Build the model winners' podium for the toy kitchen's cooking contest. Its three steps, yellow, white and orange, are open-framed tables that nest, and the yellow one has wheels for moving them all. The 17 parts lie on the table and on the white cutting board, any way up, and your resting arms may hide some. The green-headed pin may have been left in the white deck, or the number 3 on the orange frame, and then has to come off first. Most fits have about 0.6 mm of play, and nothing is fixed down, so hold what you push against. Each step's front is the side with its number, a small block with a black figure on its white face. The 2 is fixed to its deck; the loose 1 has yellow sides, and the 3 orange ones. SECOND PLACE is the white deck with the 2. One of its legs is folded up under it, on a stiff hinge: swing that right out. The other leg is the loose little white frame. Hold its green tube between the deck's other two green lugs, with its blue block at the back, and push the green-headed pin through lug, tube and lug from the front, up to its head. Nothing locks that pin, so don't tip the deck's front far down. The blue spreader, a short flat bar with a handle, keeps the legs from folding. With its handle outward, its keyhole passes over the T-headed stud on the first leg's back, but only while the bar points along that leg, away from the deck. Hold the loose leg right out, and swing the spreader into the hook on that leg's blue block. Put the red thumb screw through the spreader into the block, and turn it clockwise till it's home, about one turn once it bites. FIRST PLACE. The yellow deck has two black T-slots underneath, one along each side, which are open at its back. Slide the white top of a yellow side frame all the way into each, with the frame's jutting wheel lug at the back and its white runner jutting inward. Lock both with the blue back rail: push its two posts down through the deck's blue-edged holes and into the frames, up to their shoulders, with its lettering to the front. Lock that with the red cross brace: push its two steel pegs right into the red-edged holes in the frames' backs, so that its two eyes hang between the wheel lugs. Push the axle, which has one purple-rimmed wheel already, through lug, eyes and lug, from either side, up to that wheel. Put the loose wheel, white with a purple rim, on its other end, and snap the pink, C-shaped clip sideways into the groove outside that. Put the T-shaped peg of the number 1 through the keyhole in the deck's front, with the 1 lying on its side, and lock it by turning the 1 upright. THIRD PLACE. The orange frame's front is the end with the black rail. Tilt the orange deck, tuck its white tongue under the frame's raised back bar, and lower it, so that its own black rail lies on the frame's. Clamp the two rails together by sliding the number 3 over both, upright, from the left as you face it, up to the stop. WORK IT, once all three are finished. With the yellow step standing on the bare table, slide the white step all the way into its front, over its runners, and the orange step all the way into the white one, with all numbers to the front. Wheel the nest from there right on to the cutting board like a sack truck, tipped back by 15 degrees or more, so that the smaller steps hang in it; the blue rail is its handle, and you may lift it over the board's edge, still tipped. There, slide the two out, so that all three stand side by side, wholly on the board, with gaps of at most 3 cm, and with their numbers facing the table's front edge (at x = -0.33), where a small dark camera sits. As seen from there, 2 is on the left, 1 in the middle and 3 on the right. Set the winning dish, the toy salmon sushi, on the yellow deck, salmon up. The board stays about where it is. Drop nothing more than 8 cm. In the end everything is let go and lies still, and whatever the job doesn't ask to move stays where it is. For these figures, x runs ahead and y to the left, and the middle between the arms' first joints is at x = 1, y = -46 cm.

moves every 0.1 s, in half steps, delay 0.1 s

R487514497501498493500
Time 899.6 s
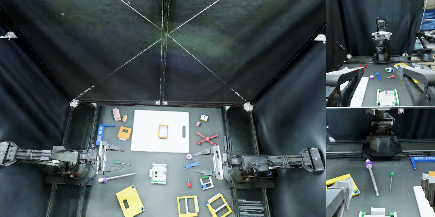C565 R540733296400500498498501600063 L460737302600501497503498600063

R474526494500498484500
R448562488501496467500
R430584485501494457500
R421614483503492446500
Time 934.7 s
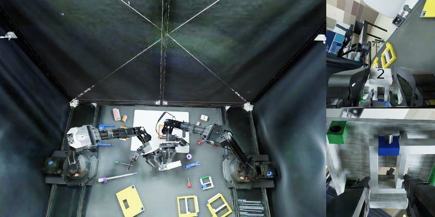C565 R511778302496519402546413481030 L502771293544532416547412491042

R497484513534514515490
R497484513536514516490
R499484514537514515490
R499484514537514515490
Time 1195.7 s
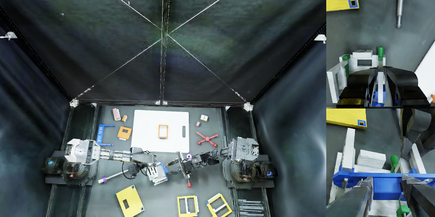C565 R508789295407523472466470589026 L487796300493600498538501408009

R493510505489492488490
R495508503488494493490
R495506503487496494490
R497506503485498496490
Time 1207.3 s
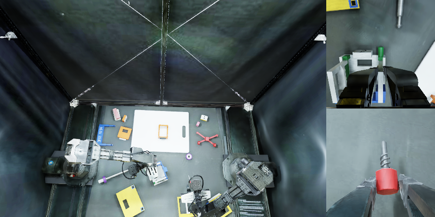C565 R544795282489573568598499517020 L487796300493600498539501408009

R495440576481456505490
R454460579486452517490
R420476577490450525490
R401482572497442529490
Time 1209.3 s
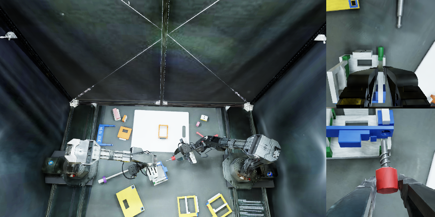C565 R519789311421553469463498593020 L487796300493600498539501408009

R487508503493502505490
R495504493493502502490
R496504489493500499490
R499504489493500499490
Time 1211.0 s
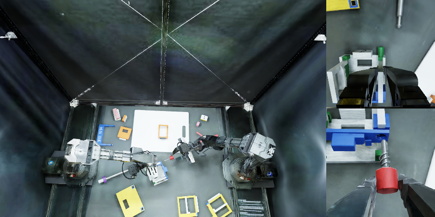C565 R517790312420551468462497592020 L487796300493600498539501408009

R498504493494502501490
R499504492493502499490
R498506493494500498490
R498506493
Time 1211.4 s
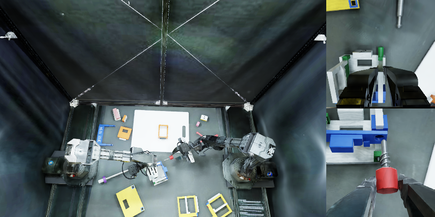C565 R517790312420551469463497593020 L487796300493600498539501408009

R498506493493500499490
R498504493493502499490
R498504493494502501490
R494510488493500499490
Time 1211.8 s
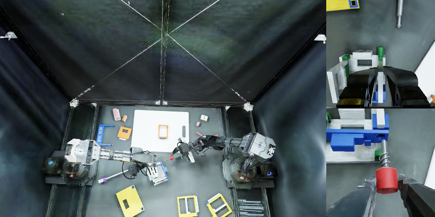C565 R517790312420551469462497593020 L487796300493600498539501408009

R489514481490500500490
R487520481491500498490
R485524483494500498490
R487520487
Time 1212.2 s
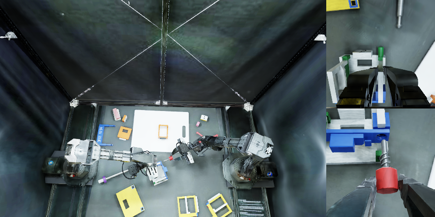C565 R516792311420551468463499593020 L487796300493600498539501408009

R489516488
R490512487494502498490
R489508488494502498490
R490506487493500499490
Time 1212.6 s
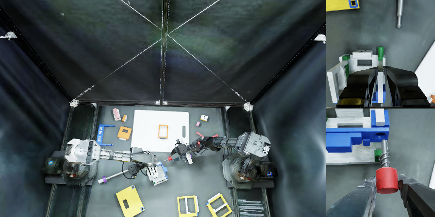C565 R514794311420552469464499593020 L487796300493600498539501408009

R493506487493500499490
R494506488494500501490
R496504489494500501490
R498500490
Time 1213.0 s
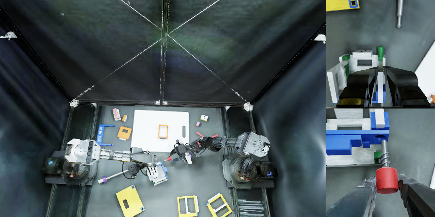C565 R514794311420552469464499593020 L487796300493600498539501408009

R499498492496500502490
R498498493
R498496493
R499500492
R498498493
R498500493
R499500492
R498498493
R499500492
R498500493
R498500493
R499500492
R498500493
R499500492
R506502489493500499490
R515504491491502498490
R506500487493500499490
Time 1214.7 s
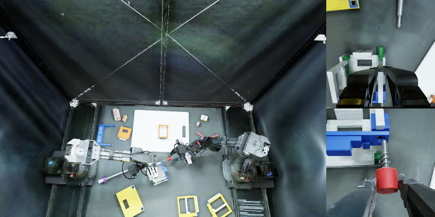C565 R514794311420551469463499593020 L487796300493600498539501408009

R496496486494500501490
R493502487493500499490
R491510485491500498490
R493510487493500499490
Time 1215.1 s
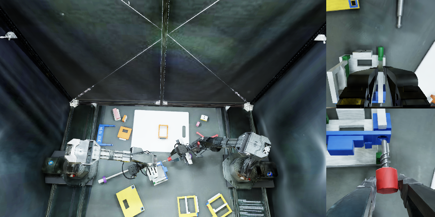C565 R514794310420551469463499593020 L487796300493600498539501408009

R496508486493500499490
R498502493
R501500496497500500490
hold
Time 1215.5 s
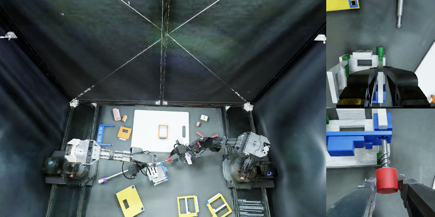C565 R514794310420552469463500593020 L487796300493600498539501408009

R499498494
R498500496
R499500494
R499500494
R498500496
R499502494
R499500494
R498498496
R499500494
R499500494
R499500494
R499502494
R498498496
hold
R499500494
R496504489
R493508484493498499490
R488508483493498499490
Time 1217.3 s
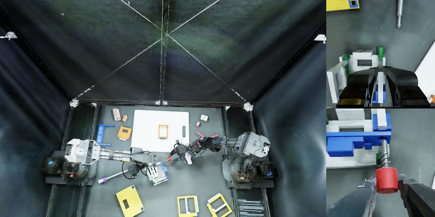C565 R514794310420551469464500593020 L487796300493600498539501408009

R485508480494498498490
R481506482
R481506482
R480506484
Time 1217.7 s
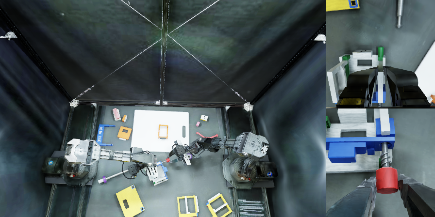C565 R512794309421552468463500593020 L487796300493600498539501408009

R481504485
R480504484
R481504482
R481504482
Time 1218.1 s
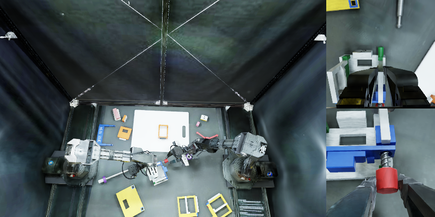C565 R509794308421552468463500593020 L487796300493600498539501408009

R480504484
R483504483
R487506484
R490504484
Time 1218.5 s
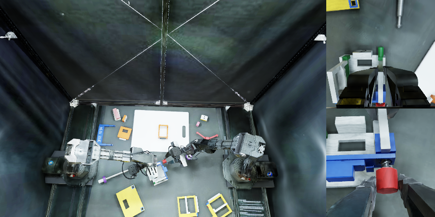C565 R507794307421552468463501593020 L487796300493600498539501408009

R490504484
R493502489496500502490
R494498495
R493498492
R495498493
R494496495
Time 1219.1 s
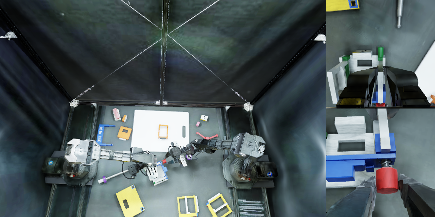C565 R507794307420552468463500593020 L487796300493600498539501408009

R493498492
R495498491
R495498493
R495498493
R492496494
R495498493
R495498493
R495498493
R493498492
R493498492
R495498493
R495496493
R495498493
R495498493
R495496493496500502509
R495498493
R495496493
R495498493
R495498493
R495498493
R495498493
R495498493
R495496493
R495498493
R495498493
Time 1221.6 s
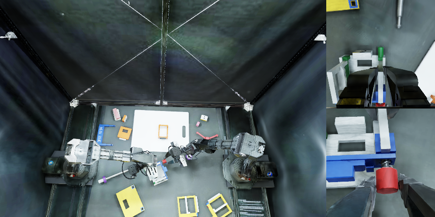C565 R507794307420552468463500593020 L487796300493600498539501408009

R495498493
R495496493
R495498493
R495498493
R496500492
R495498493
R495498493
R492492488 L503492500498500499493
R489488486497500503500 L504484498498500496493
R495488491495500503500 L504480498
R502488494495502503500 L506476499
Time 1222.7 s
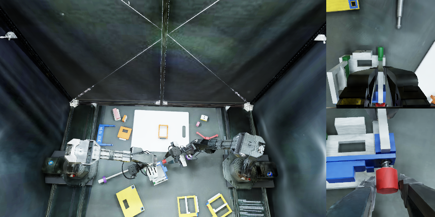C565 R506794307420551468464501593020 L487796299493600498539501408009

R502484494496500505500 L506470499
R501478496495500506500 L507466501
R503476497497500507500 L509462502
R504474495497500507500 L507462503
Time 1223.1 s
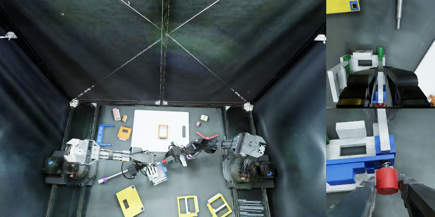C565 R506792307419549468464502593020 L487794299492600498539501408009

R504472495495500509500 L508458499501500493493
R503470497494500511500 L509456495502502491493
R504466498493500515500 L500462497502502491493
R503462497495498516500 L494466495502502491492
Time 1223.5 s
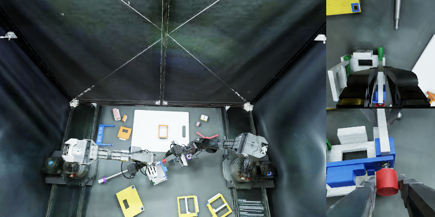C565 R506789307417545467464503593020 L487791300493600498538501408009

R504462495492498517500 L497464495503502490493
R504462495492498517500 L497464495505500491492
R504464495492500517500 L498466496505500491492
R505466494492500517500 L498466493503500490492
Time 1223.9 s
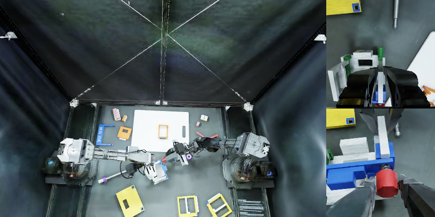C565 R506783307413536465464503593020 L487787300497600500538501408009

R505472494492500517500 L496468492502502491492
R507482495491498514500 L499470494502502491492
R505482497491498514500 L498472493502500491492
R507484495491498514500 L498472493503500490492
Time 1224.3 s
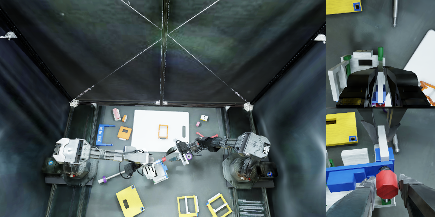C565 R506777307410525464463503593020 L487783300502600502538501408009

R505486497506496518500 L498474496503500490492
R505488497519494521500 L498476493503502493492
R506496489544490528500 L498480493
R505502481566484533500 L498482493
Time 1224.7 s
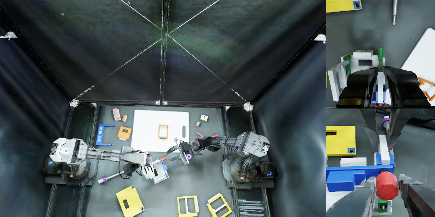C565 R506774308409517463461494592020 L487781300505600503538501408009

R507506482583482537500 L499484492
R507508482592480539500 L499484492
R507508485595482541500 L501484493
R506508487597482542500 L499484492
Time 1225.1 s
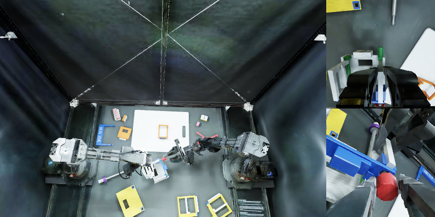C565 R506774307409516462462433564020 L487781300505600504538502408009

R504508488597482542500 L500484490
R503506493597482542500 L501486493
R504506498597484542500 L502486491
R505506504597486542500 L502486491
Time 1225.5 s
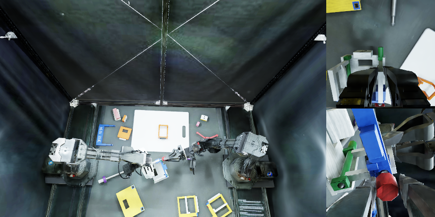C565 R507776306409516462478403511020 L486781301505600504539502408009

R501500506598484544500 L500488490
R497496507600484545500 L502488491
R496496505602482546500 L502490491
R496496505602482546500 L500490490
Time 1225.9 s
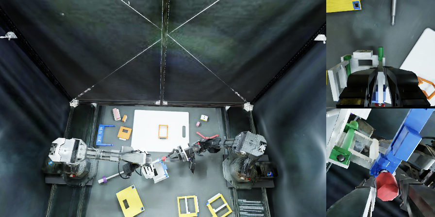C565 R507777308409517462510420440021 L486780301506600504539502408009

R496496502602482546500 L501490493
R496496502602482546500 L502490491
R497496500593482541500 L502490491
R496496502584484540500 L502490491
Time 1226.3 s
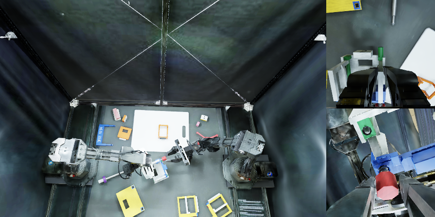C565 R506777310409517463534480408021 L486780300506600504538502408009

R497498500561488529500 L502490491
R497498500543492520500 L501490493
R498502499521496509500 L501488493
R500500500509498505500 L502490494
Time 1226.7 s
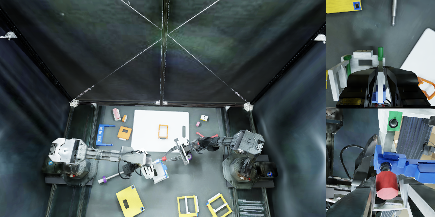C565 R505775310409515463540519410020 L486780300505600504538502408009

R500498500 L507488498499500494492
R501494496 L512490502
R501496496 L512488502
R501496496 L511490499
R501496498 L511490499
R501496498 L511490499
R501496498 L511490499
R501496498 L510490500
R500496497 L510488500
R500496497 L510488500
R500496497 L510490500
L508490499
L508490499
L508490499
L507492501
L507492501
L507492501
L507492501
L507492501
L507492501
L507492501
R502502491485502493500 L507492501
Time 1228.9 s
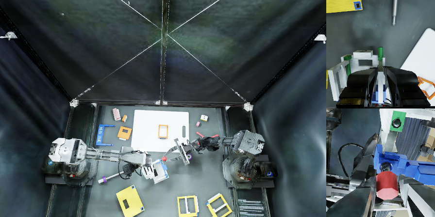C565 R505775310409515462540522411020 L487780300506600504539501408009

R505504484467502484500 L507492501
R504504485439508474500 L508492499
R501502486420512466500 L507492498
R501502486411512461500 L504494501
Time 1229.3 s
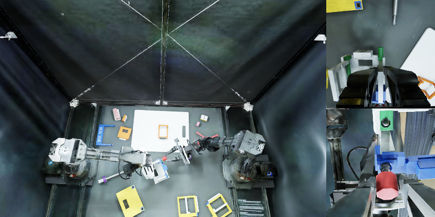C565 R506775310408515463537495407020 L487780300506600504539501408009

R503504484407512459500 L504496501
R502504481407510459500 L506494502
R502506481407512459500 L506494502
R504506480407510459500 L506494502
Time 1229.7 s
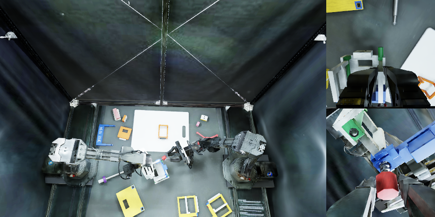C565 R506775310408515463523443421020 L487780300506600503539501408009

R504504480406510460500 L504496501
R501502480408510461500 L503494503
R501502480408510461500 L503494503
R496496479408510461500 L505494504
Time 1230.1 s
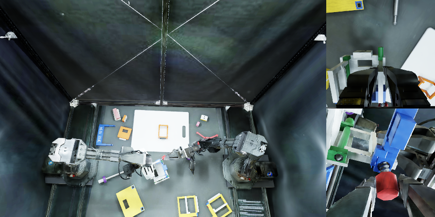C565 R506775309408515463499406465020 L487780299506600503539501408009

R492492481409508463500 L505494504
R491490482409510463500 L503494505
R491492482409508463500 L502496504
R493490489408510464500 L503496503
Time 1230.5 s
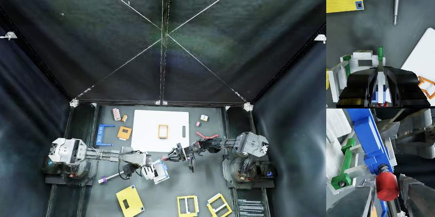C565 R506775307408515463475406524021 L487780299506600503539501408009

R493492497408512464500 L503496505
R494498501408514461500 L503496505
R493504502406514460500 L503496503
R493506502406514460500 L503496503
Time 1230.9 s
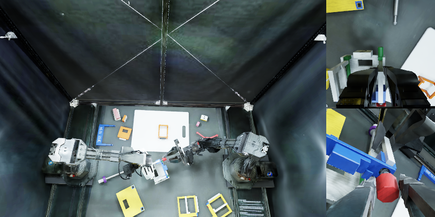C565 R506774306409514462461444573021 L487779299506600503538501408009

R493506505407516459500 L502496504
R495508506405516459500 L502496504
R495508506402516456500 L502496504
R497508503397514455500 L502496504
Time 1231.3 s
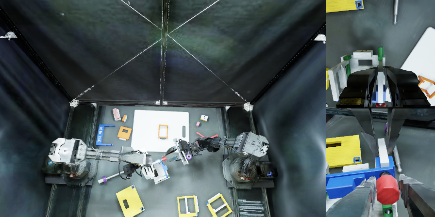C565 R505772306408514463463505593020 L487779299507600503538501408009

R497508503394514453500 L502496501
R497508503393516454500
R499510502393516454500
R499510502393516454500
